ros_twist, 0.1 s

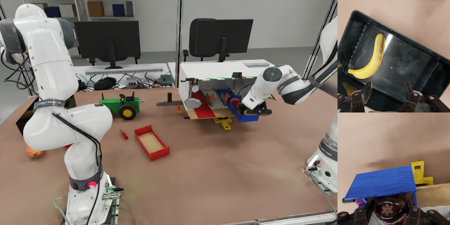R 330 -270 150, 55 -13 -83, 17 98 -4, 55. L 592 874 189, 1 1 -100, -86 -52 -1, 59. Camera -546 287 723, 84 -11 -53, -13 -99 1

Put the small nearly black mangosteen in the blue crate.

right_twist: {linear: {x: 0.000, y: 0.000, z: 0.000}, angular: {x: 0.00, y: 0.00, z: 0.00}}
right_gripper: {position: 0.069}
left_twist: {linear: {x: 0.000, y: 0.000, z: 0.000}, angular: {x: 0.00, y: 0.00, z: 0.00}}
left_gripper: {position: 0.060}
